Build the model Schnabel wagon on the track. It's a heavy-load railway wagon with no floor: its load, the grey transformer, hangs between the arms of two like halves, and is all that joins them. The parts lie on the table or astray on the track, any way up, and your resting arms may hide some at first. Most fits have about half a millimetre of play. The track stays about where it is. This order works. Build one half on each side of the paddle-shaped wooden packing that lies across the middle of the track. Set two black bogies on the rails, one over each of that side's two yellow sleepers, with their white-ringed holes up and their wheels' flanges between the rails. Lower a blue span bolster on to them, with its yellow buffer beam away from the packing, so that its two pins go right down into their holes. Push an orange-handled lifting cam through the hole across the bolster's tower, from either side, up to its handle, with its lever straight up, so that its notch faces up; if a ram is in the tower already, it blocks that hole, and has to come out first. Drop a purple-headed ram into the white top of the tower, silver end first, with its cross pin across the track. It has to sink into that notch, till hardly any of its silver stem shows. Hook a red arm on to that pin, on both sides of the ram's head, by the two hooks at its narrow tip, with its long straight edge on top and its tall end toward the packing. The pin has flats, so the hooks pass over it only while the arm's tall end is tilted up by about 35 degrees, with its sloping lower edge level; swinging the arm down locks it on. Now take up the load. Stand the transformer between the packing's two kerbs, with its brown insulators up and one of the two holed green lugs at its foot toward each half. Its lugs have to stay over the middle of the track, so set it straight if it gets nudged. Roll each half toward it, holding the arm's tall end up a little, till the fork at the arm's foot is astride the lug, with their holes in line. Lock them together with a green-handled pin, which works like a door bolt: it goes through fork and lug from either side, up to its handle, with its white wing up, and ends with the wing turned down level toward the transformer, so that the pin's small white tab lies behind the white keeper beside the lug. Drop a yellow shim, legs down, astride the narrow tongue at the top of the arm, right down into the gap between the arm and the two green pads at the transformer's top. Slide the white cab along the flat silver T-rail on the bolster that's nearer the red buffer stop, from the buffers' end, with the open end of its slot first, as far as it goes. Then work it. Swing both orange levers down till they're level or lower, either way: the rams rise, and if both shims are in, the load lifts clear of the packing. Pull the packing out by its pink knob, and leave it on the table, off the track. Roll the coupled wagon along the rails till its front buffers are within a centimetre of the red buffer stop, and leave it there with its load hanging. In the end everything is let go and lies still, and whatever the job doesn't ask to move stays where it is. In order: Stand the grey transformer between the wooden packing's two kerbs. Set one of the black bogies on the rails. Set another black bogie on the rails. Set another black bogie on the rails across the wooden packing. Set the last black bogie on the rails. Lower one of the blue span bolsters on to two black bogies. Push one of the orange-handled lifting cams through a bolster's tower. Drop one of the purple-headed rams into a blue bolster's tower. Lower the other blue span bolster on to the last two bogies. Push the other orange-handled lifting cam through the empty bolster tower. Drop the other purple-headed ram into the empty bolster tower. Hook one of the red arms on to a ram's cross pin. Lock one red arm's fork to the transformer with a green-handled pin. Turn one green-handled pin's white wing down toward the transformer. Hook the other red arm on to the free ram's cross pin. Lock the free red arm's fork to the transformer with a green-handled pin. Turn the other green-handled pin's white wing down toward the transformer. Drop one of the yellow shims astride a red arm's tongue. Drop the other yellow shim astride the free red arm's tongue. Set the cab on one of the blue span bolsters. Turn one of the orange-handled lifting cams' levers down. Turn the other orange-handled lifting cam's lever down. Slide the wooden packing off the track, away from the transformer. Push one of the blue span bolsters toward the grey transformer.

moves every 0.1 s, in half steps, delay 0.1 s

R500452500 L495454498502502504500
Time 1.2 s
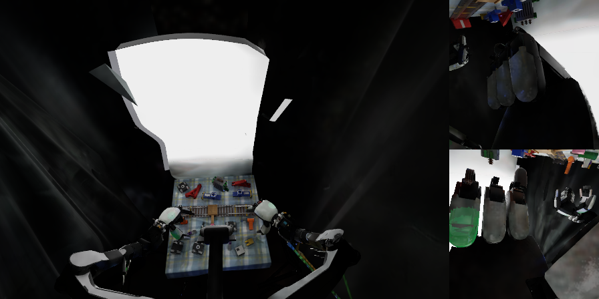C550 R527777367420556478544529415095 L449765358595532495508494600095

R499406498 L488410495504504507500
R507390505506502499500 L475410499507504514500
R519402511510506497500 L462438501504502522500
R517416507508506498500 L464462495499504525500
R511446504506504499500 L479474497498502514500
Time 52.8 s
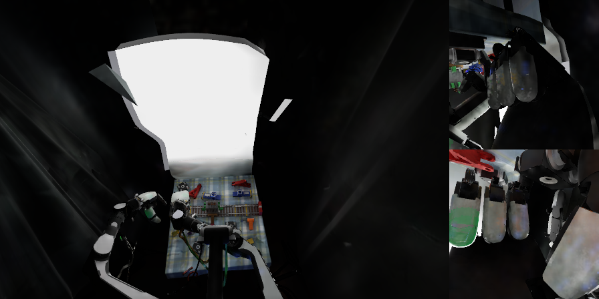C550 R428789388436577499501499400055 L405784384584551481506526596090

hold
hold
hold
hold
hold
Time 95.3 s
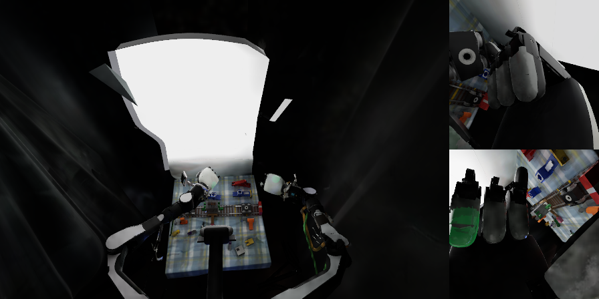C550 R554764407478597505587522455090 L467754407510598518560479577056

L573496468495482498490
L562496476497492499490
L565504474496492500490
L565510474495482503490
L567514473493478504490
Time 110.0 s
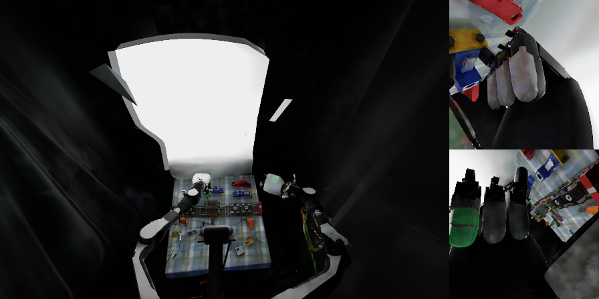C550 R553764407478597505587522455090 L468791418564577502497500600026

hold
hold
L501498502500502500520
L501498502500502500520
L501498502500500500513
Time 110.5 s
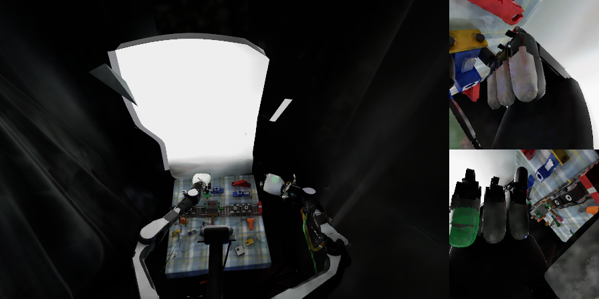C550 R553764407478597505587522455090 L468791418564577501498500600031

L500500500500500500509
L502500499500500500507
L500500500500500500506
L500500500500500500505
hold
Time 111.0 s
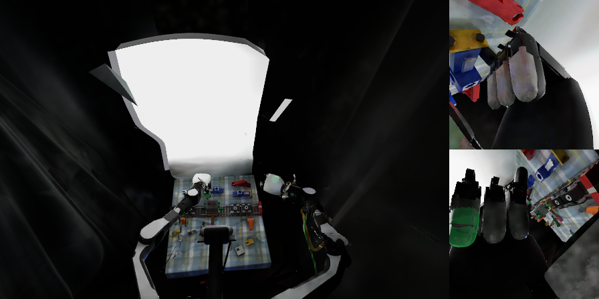C550 R553764407478597505587522455090 L468791418564577501498500600036

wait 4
L500470500
L502442499
L511444504501500502516
L512466505502498508516
L512488501501498511514
L519500497498500514520
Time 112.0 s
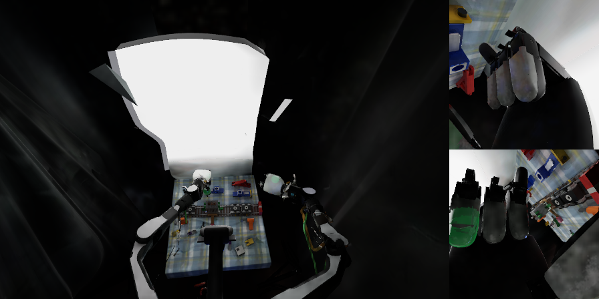C550 R553764407478597505587522455090 L468783419559581502497500600046

L522504500500500518518
L525504501499500516514
L518502500500500509509
L510500502501498502506
L503500501500500500505
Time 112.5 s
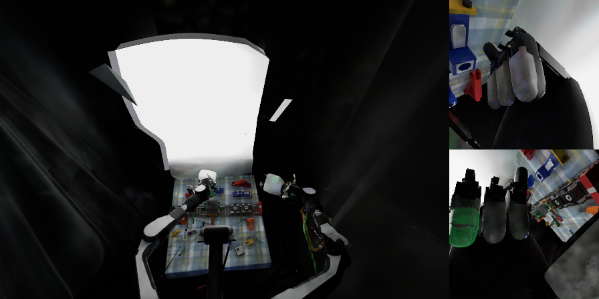C550 R553764407478597505587522455090 L473784418551586501498500600059

hold
L496498502
L496498502
hold
L513474500500500500493
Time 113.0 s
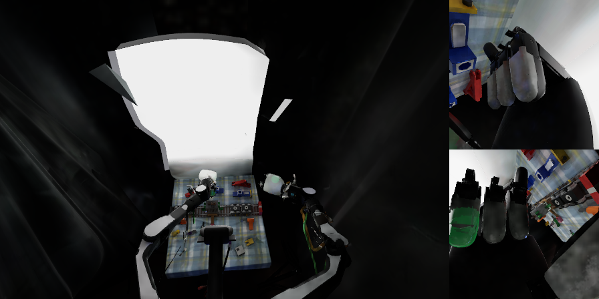C550 R553764407478597505587522455090 L473784418550586501498500600060

L529448499501500502493
L532470502502500499493
L525504501504500498495
L515532495
L506534495
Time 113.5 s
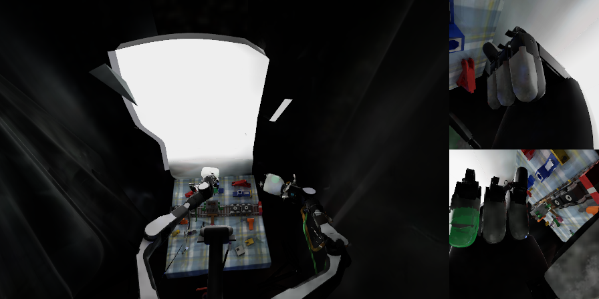C550 R553764407478597505587522455090 L477780419550586503497499600055

L504522498
L504518498
L504518498
L503520496
L503522496
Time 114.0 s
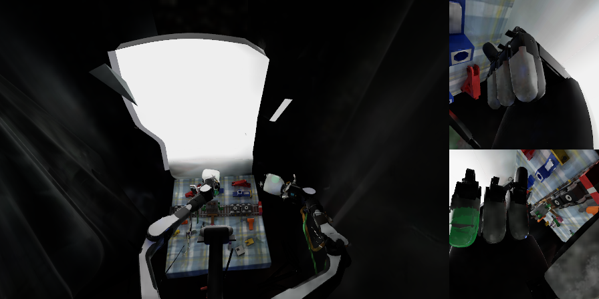C550 R553764407478597505587522455090 L477784419550587503496499600055

L501518497
L501512497
L501506497
L504504498
L504504498
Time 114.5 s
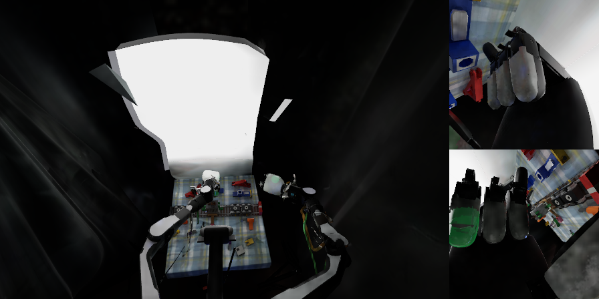C550 R553764407478597505587522455090 L477786419550587503497499600055

L501504497
hold
hold
hold
hold
L500500500500500500460
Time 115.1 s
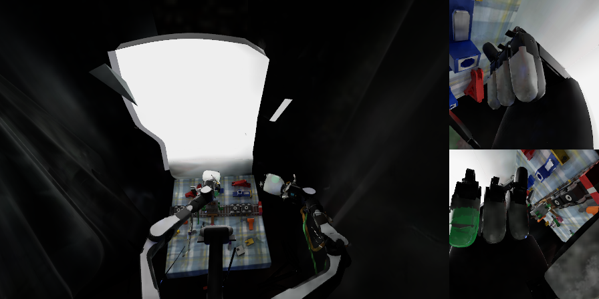C550 R553764407478597505587522455090 L477786418550587503497499600055

L500500500500500500460
L500500500500500500470
L500500500500500500486
L500500500500500500486
L500500500500500500486
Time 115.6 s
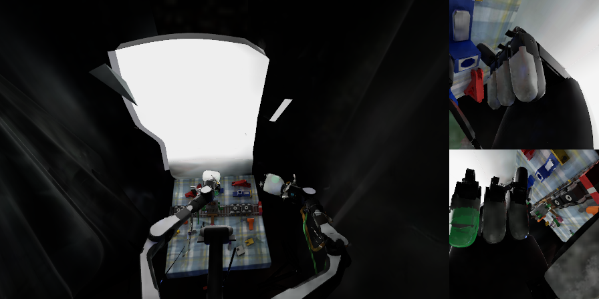C550 R553764407478597505587522455090 L477786418550587503497499600029

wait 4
R475482490512492496500 L502470499
R449464478525486492500 L502442499
R438468470525482492500 L483430488
R450480471521486494500 L461432479
R468488480519490493500 L445448471
R471492481517490494500 L434466466
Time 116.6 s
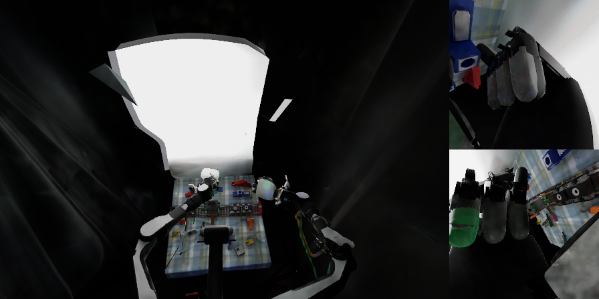C550 R541759403483596523593523471090 L474775414550587501498499600029

R471496481519488493500 L429474461
R466496481519486493500 L428480458
R463498480519486493500 L425484457500500500490
R461498479519486493500 L424488455
R461500479517486494500 L427490456
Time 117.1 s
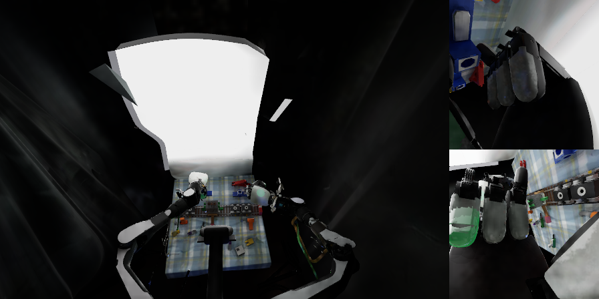C550 R533757399486591539597521486090 L459771404550587501498500600029

R462500481519486493500 L428492455500500500490
R464500482519486493500 L428494455
R463502480517486494500 L428496453
R462502481519486493500 L425496453
R460502482519486493500 L425498453
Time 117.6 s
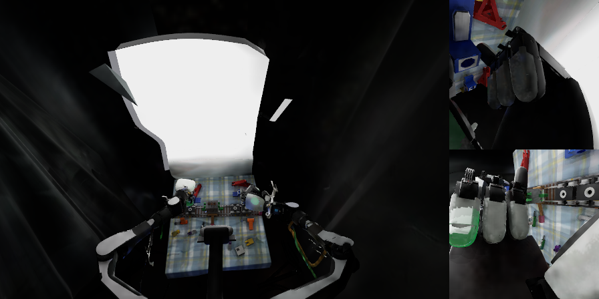C550 R525756396487583554599515500090 L444771394550586501499500600029

R460504482519486493500 L426498454
R454502478522482491500 L448520472
R447502475526480489500 L471542492
R442502473529478490500 L492536497
R440504474529478490500 L501518497
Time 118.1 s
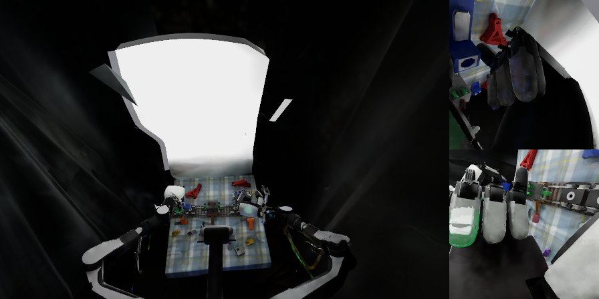C550 R515754392485570570598504517090 L434776388550586501497500600029

R440506474528480488500
R440506474530480488500
R438502475530480489500
R438500479530480489500
R437500478530480489500
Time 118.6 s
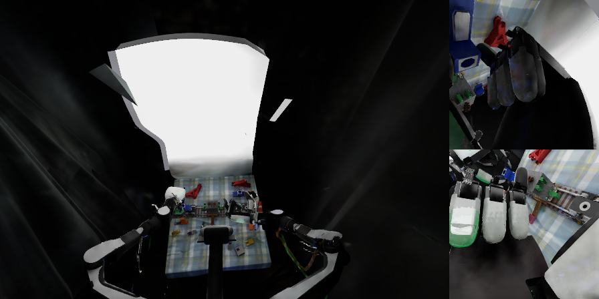C550 R502754386478550584594487532090 L434776388550587501498500600029

R437500476530478489500
R435500477530478489500
R435500477530480489500
R432500476530480489500
R429500475530480489500
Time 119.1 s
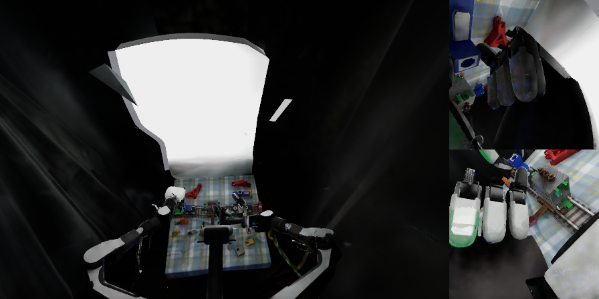C550 R487754380467529590584467542090 L434776388550587501498500600029

R427498474533480490500
R424498473533480490500
R423500471529480490500
R420498470529480490500
R443498479520486495500
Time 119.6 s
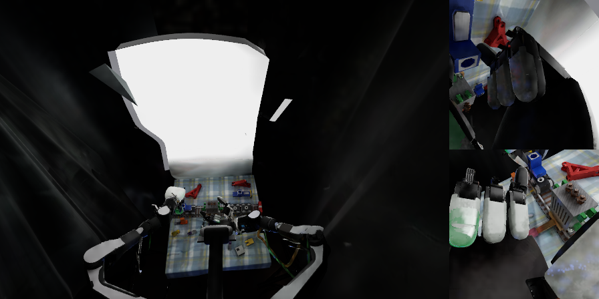C550 R470754374453508588573447544090 L434776388550587501498500600029

R443498479518488496500
R435500477519488493500
R430498477521488492500
R450496480513490498500
R461496484507494501500
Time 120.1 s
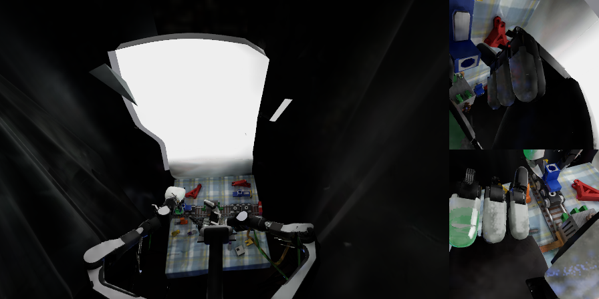C550 R457754369445498583566438542090 L434776388550587501498500600029

R464500487504498500500
R463498489505498497500
R466496486504496498500
R471496487504496500500
R478498491
